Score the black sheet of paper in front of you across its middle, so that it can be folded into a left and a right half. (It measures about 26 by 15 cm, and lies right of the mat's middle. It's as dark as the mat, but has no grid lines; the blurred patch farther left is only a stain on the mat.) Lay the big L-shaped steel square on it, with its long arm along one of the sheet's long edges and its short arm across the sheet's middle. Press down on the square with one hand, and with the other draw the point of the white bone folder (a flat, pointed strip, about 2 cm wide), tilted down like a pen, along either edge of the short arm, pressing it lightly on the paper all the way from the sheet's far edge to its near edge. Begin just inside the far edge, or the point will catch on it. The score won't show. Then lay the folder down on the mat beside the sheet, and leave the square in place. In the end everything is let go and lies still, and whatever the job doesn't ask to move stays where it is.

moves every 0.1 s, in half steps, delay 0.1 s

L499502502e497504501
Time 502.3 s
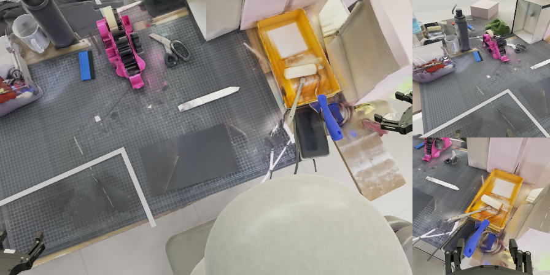C574 R612699326445557561573498568070e646675209 L411697255504559581600502493069e458663141

L501508504501500496500e494512504
L502518511503500491500e488526509
L504526518504502484500e480538514
L507532528504504482500e474548520
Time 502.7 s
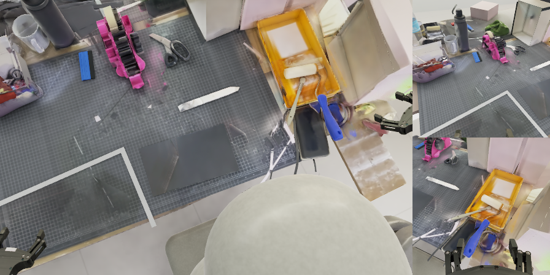C574 R612699326445557561573498568070e646675209 L411700256508557582600496493069e456668143

L510538538505506481500e469556527
L517542547506508479500e466562537
L524546557504510476500e460564545
L531546567502514475500e455564554
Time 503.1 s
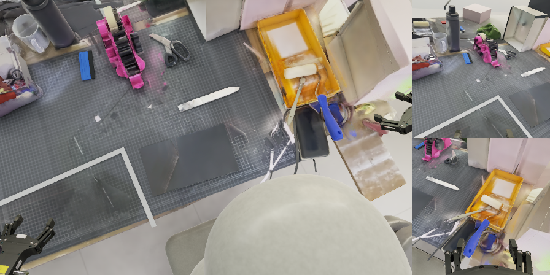C574 R612699326445557561573498568070e646675209 L414708265520552583598482487069e449679150

L536546572499516478500e450560563
L539544576496518482500e447552570
L543542575493522483500e445542576
L541538574490522486500e443534582
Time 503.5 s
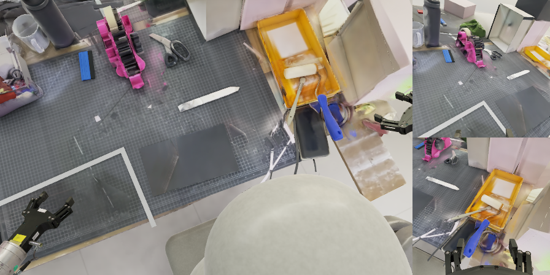C574 R612699326445557561573498568070e646675209 L422718279538551577591467476069e439689163

L534536570486522491500e442522583
L528532563484522496500e442510583
L518530555480520501500e445498582
L505526546479516505500e449486577
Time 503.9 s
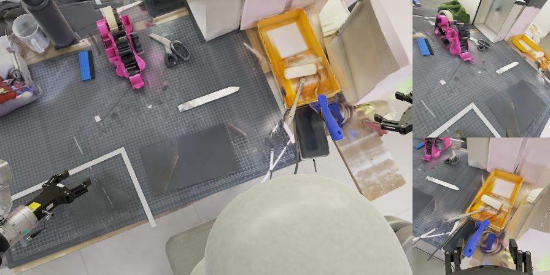C574 R612699326445557561573498568070e646675209 L428726292551558563586460467069e428692179

L489522536478512509500e453476570
L475520527477508511500e458470564
L464514519476504513500e461464556
L454510511478502515500e467462545
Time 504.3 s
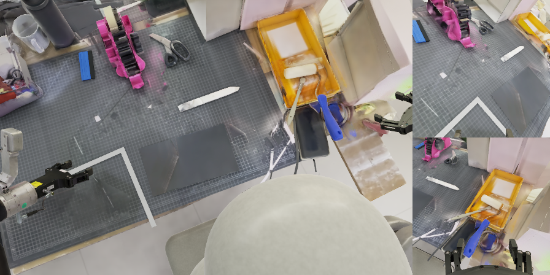C574 R612699326445557561573498568070e646675209 L424731297550571549586461469069e419687192

L446506504479498516500e472460537
L441500498482494515500e477462528
L443498494483494513500e482464521
L448498492486494510500e485468518
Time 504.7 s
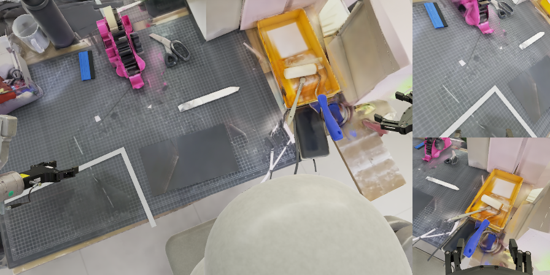C574 R612699326445557561573498568070e646675209 L414732297541582539591466476069e414680198

L455496490488494509500e490474511
L465496492491494507500e494482506
L481498495496496505500e497488503
L491500497e498494499
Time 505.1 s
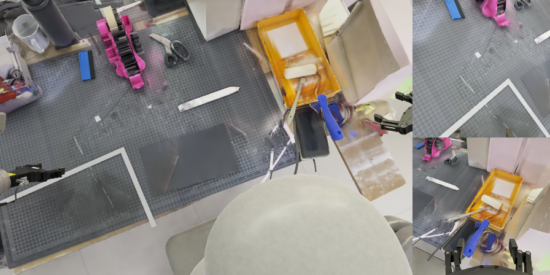C574 R612699326445557561573498568070e646675209 L407731296536586536593469481069e412676201

L497502497
hold
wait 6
L502504501e499500502
L505514504499506504500e499502508
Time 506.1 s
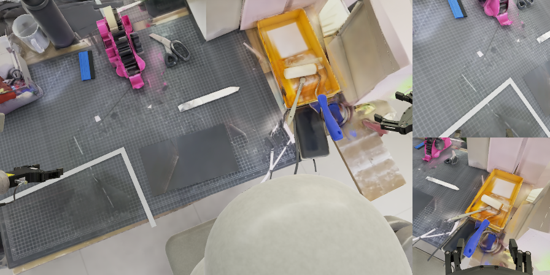C574 R612699326445557561573498568070e646675209 L406732296535586536593469482069e412676201

L508526507497514508500e498502516
L517536512499520510500e498504523
L521544514498526512500e499502527
L522550516496532516500e499502533
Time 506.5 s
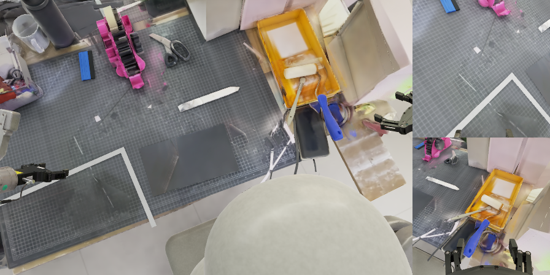C574 R612699326445557561573498568070e646675209 L409739297533590529592476469069e412676205

L522550516498536518500e499498538
L522550516497540520500e498496540
L514550514496542524500e499492544
L512544513496546524500e498488546
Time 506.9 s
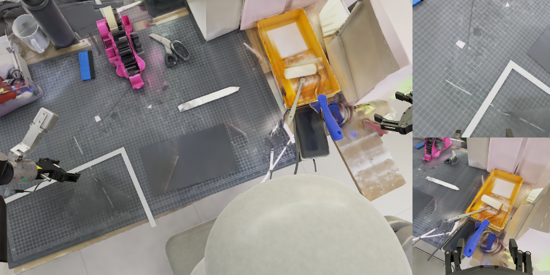C574 R612699326445557561573498568070e646675209 L413750299526595518582488445069e412675212

L505540510494546523500e498482546
L497534508493544525500e499480544
L489526507493542525500e500478540
L486518503494540521500e500478536
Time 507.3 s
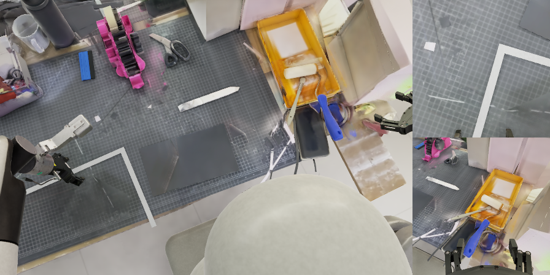C574 R612699326445557561573498568070e646675209 L412758300512599506561497421069e411671221

L482512502493534519500e500478530
L478508501494528517500e501480526
L484504503495522513500e501484520
L489500502497512508500e500490511
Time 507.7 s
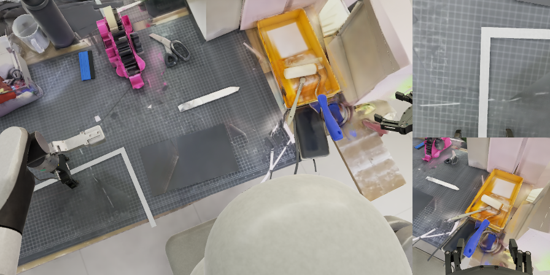C574 R612699326445557561573498568070e646675209 L408761300501600500544500410069e412668226

L497500503e501496504
hold
hold
hold
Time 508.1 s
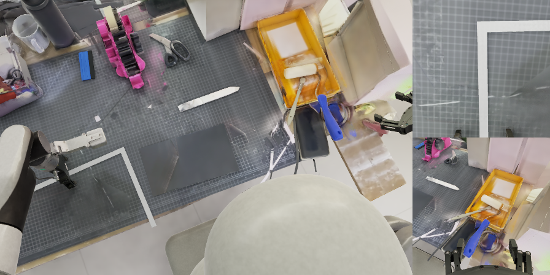C574 R612699326445557561573498568070e646675209 L408761300500600500542500409069e412667227

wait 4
L500500500500500500469
L499502502500500500469
L499502502500500500478
L500502500500500500495
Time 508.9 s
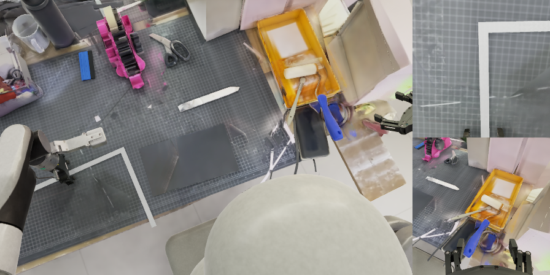C574 R612699326445557561573498568070e646675209 L408761300500600500542500409039e412667227

L500504500
L500506500e499486508
L500508500e499484508
L496502501
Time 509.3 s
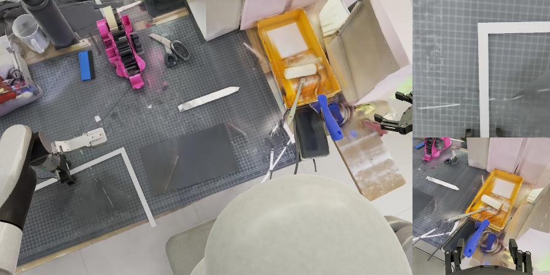C574 R612699326445557561573498568070e646675209 L408762300500600500542500409038e412666228

L499502502
L502504501
L502506501
L501508498
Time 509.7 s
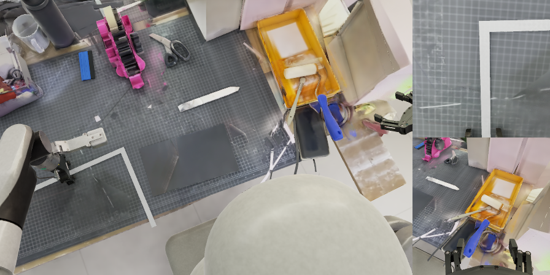C574 R612699326445557561573498568070e646675209 L408762301500600500542500409038e412665229

L501508498e500490506
L501506498e501488509
L500500500
hold
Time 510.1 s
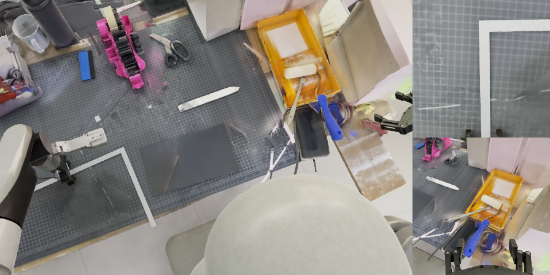C574 R612699326445557561573498568070e646675209 L408763301500600500542500409038e412664229

hold
hold
L500502500500500500486
L500504500500500500486
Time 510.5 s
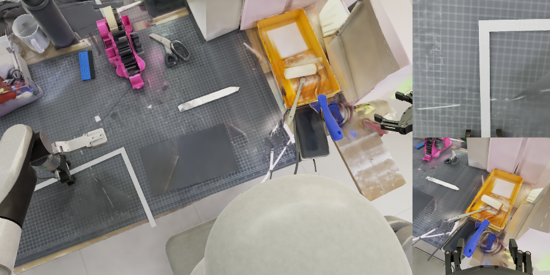C574 R612699326445557561573498568070e646675209 L408763301500600500542500409034e412664230

L500506500500500500488
L500506500500500500495
L501506498500500500475
L501504498500500500477
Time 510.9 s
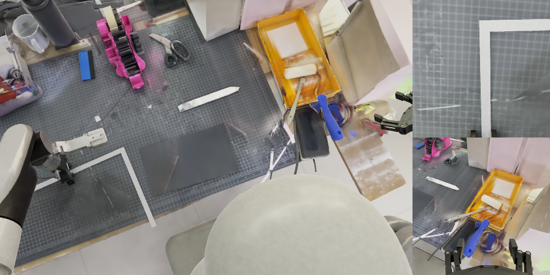C574 R612699326445557561573498568070e646675209 L408764301500600500542500409013e412664230

L501500498500500500487
L501500498500500500487
L501502498500500500487
L501486498
L501468498
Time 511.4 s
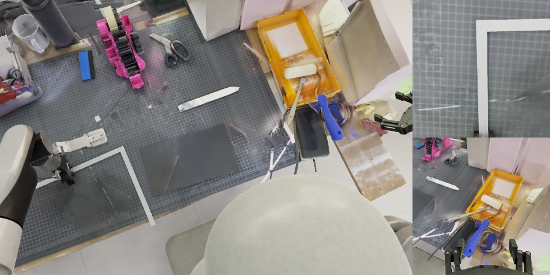C574 R612699326445557561573498568070e646675209 L408763300500600500542500409014e412663229

L516456508
L533452514e498468506
L552450521e500466513
L555450524
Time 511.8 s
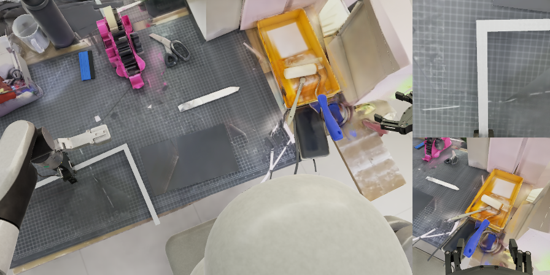C574 R612699326445557561573498568070e646675209 L414755302500600500543500410014e411660229

L539468516
L514488507
L501496503
L501496503
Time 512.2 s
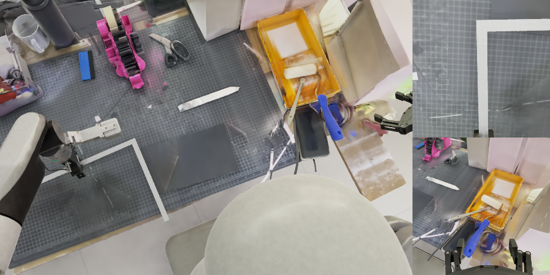C574 R612699326445557561573498568070e646675209 L419751304500600500542500409014e412657232

L501496503
L501496503
L501496503
L501496503
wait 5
L538502518501504498490e507500522
L623506548501516498490e524498568
L688510557500526500490e546496604
L662510533497524501490e543496588
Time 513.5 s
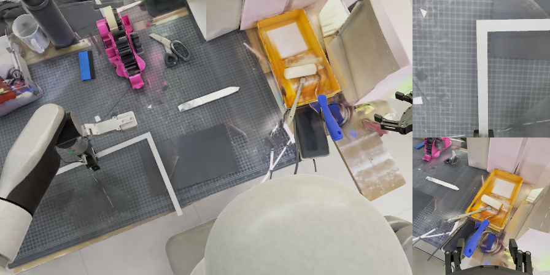C574 R612699326445557561573498568070e646675209 L440751312501600501535501406014e415657239

L571508509497514503490e523498542
L511506500
L495506496
L495504496
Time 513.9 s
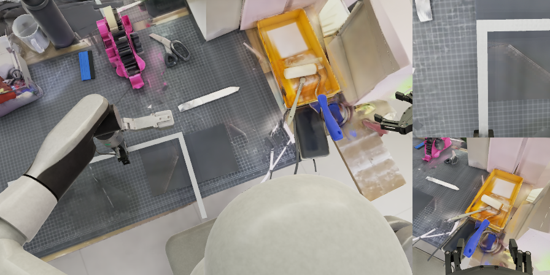C574 R612699326445557561573498568070e646675209 L450751313501600500529500404014e419657247

L495504496
L496504499
hold
hold
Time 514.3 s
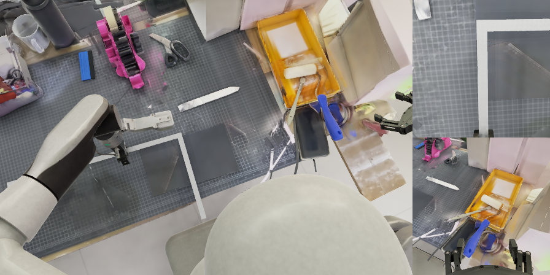C574 R612699326445557561573498568070e646675209 L449752313500600500529500404014e419657248

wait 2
L498522499e501512503
L497564501e507534509
L501576498500498500490e511540510
L502544494e507524505
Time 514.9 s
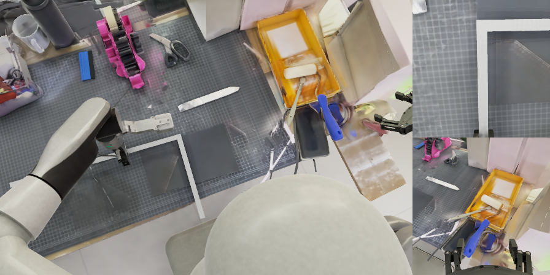C574 R612699326445557561573498568070e646675209 L449762313499600500530501404014e420660248

L503510497
hold
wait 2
L502498501501500498514
L502498501501500498509
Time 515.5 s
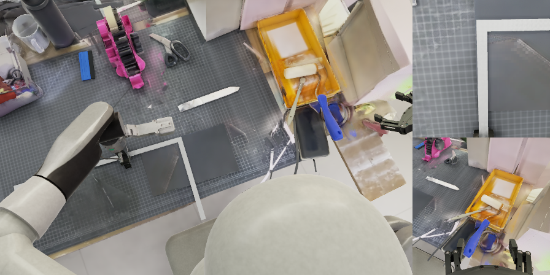C574 R612699326445557561573498568070e646675209 L449763313500600500530500404015e421662249

L501496503500500500507
L501496503
L501490503
L500484500
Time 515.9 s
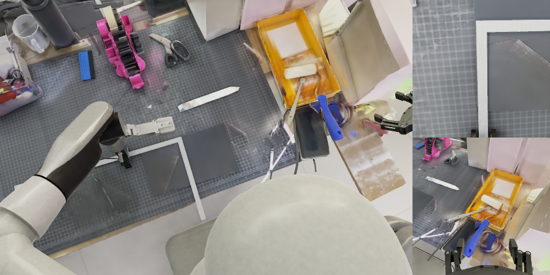C574 R612699326445557561573498568070e646675209 L449762313500600500530500404022e420662248

L509482503505500487478
L519482507508500473478
L519486507510498467488
L519488507511498468500
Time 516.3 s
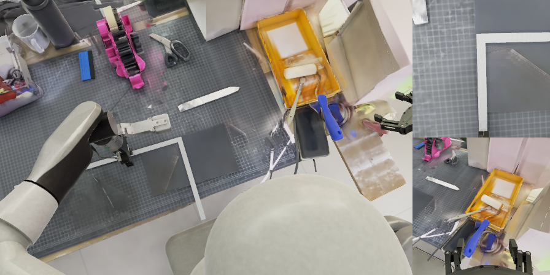C574 R612699326445557561573498568070e646675209 L453759314516599504529499404000e418662244

L515488505511498470500
L517486506509498469500
L517486506509498469500
L517488506509498469500
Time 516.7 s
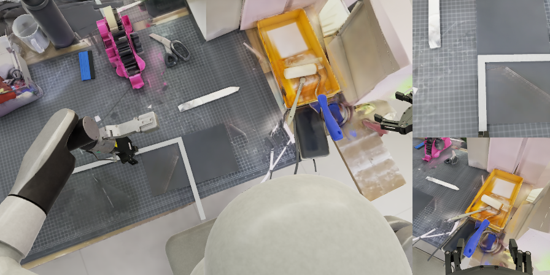C574 R612699326445557561573498568070e646675209 L457755315538592511529500404000e415665238

L517488506509498469500
L517488506509500469500
L517488506509500469500
L517490506509498469500
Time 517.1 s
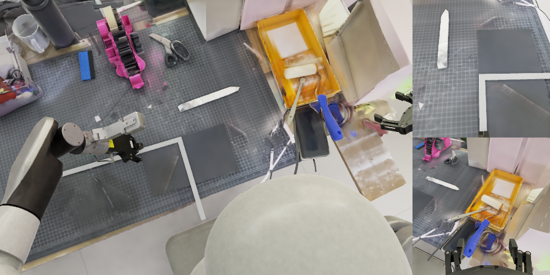C574 R612699326445557561573498568070e646675209 L462752317559579517529500404000e414668234

L508496501506498483500
hold
hold
hold
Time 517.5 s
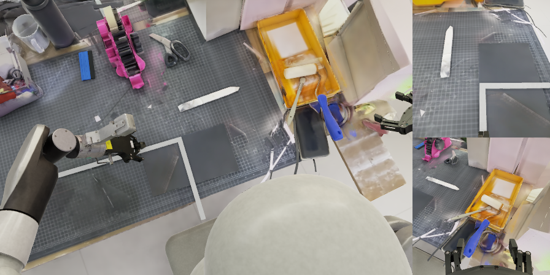C574 R612699326445557561573498568070e646675209 L463752317564574520530500405000e415671233

hold
L501518503e506506508
L499552502e512520519
L499566496e514524520
L500544489e509514512
L500516494
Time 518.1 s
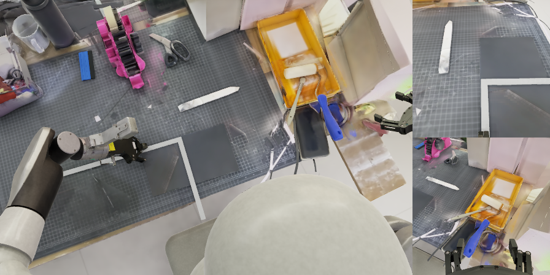C574 R612699326445557561573498568070e646675209 L463760317565574521530500405000e416673235

L499506496
L499506496
L498506495
L498506495
L499504497
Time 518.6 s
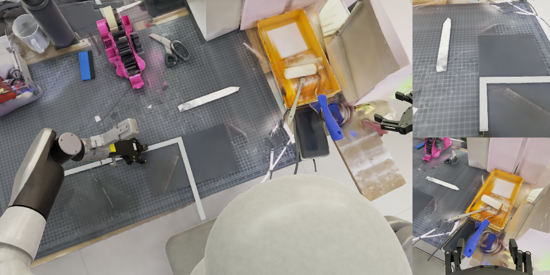C574 R612699326445557561573498568070e646675209 L463761317564574520530500405000e416673236

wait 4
L500502500
L500504500
L500504500
L500506500
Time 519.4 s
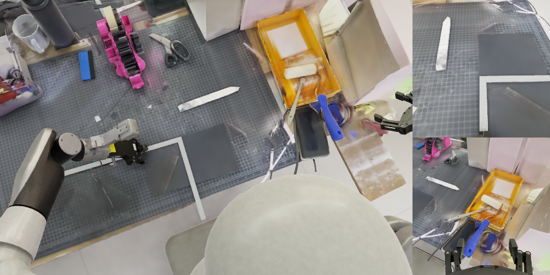C574 R612699326445557561573498568070e646675209 L463761317564574520530500405000e416673236

L501508498
L501508498
L501506498
L500506500
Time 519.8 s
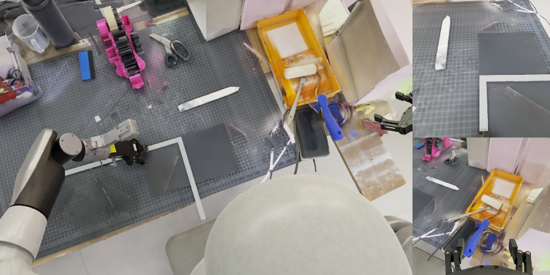C574 R612699326445557561573498568070e646675209 L463762317564574520530500405000e417674236

L500508500
L501510498
L500500500
hold
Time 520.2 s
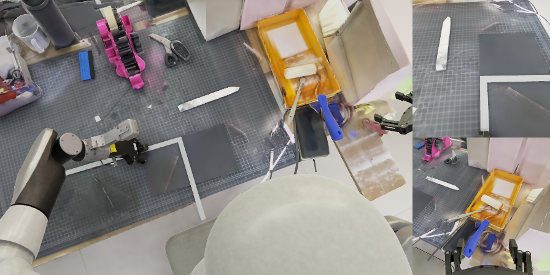C574 R612699326445557561573498568070e646675209 L463762318565574520530500405000e417674236

hold
hold
L501504498
L500508500
L500510500
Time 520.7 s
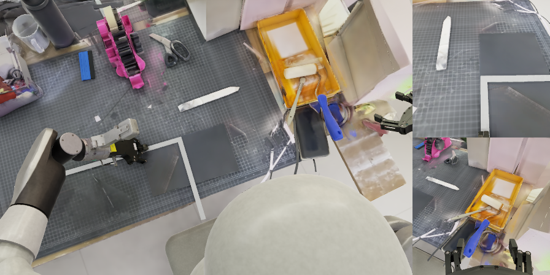C574 R612699326445557561573498568070e646675209 L463762318565574520530500405000e417674237

L501510498
L499508497
L499508497
L499508497
L499508497
L499508497
L499508497
L499508497
L499508496
R497502501e501502503 L499508496
R491508507503496497500e503508510 L499508497
R477516517506490494500e508518520 L499508497
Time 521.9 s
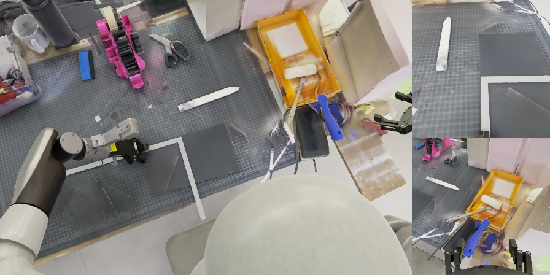C574 R612700327445558561573497568070e646676210 L463762318565574520530500404000e417674237

R461522524509486493500e511526534 L499508496
R450526533512482491500e512532543 L499508496
R438528537515476488500e515536554 L499508497
R426526541519470483500e516536563 L499508497
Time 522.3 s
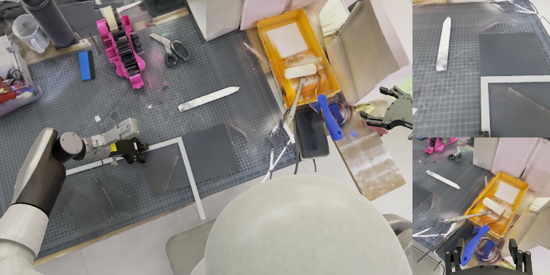C574 R603706333442558558563486577070e648681218 L463762318565574520530500404000e417674237

R414524544524468481500e513536571 L499508496
R405520545527464478500e512534579 L499508496
R396516541530460475500e510528584 L499508497
R393510538536458470500e508520590 L497508497
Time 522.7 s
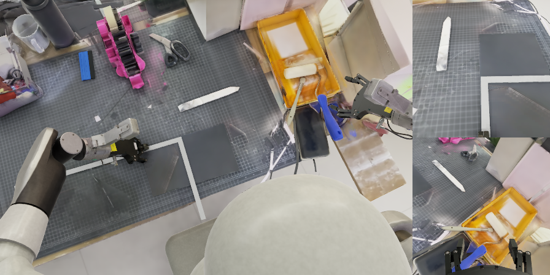C574 R585712342439558554538461584070e650687233 L463762318565574520530500404000e417674237

R393506532539456467500e507512592 L499508496
R393500525540454465500e505502593 L499508496
R400498519543452462500e505492593 L499508497
R410498514545452459500e502482588 L497508497
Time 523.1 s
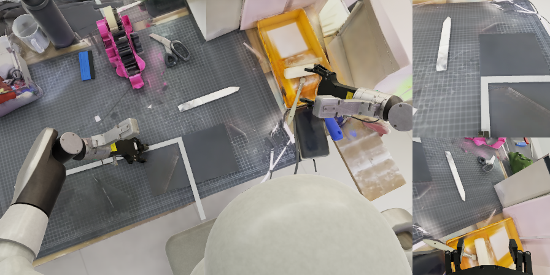C574 R565714348437559551497433574070e652688250 L463762318565574520530500404000e417674237

R422502510545454459500e502474584 L499508496
R435502509545454459500e501466575 L499508496
R451506506543456456500e502460566 L499508497
R468506507541462457500e501456556 L497508497
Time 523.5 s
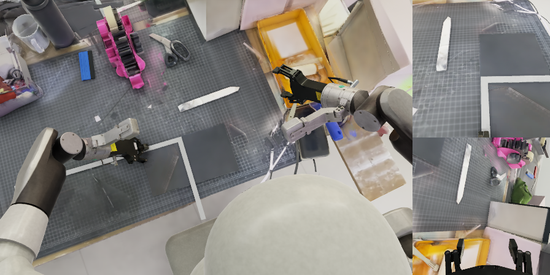C574 R552715350440562550453422541070e652682265 L463762318565573520530500404000e417674237

R481508506538464458500e503454546 L499508496
R494510506534466459500e502454537 L499508496
R504510506531472462500e503456529 L499508496
R512508508527476467500e503460520 L497508497
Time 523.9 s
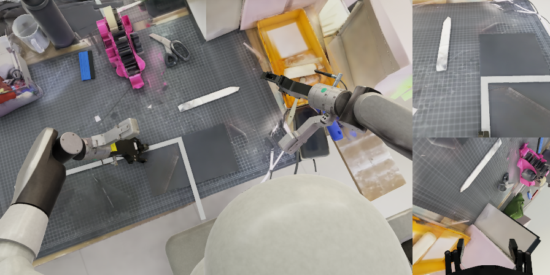C574 R551718352448566554425434508070e653674273 L463762318565573520530500404000e417674237

R513510507521480471500e503464516 L497508497
R514508507515486476500e502472511 L499508496
R513504507511490483500e502480507 L499508496
R509500505508494490500e501488503 L499508496
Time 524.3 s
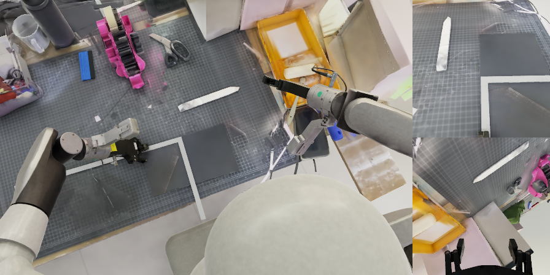C574 R554720353453568556415448492070e653668276 L463762318565573520530500404000e417674237

R504500501504498495500e502494501 L497508497
L497508497
L499508496
L499508496
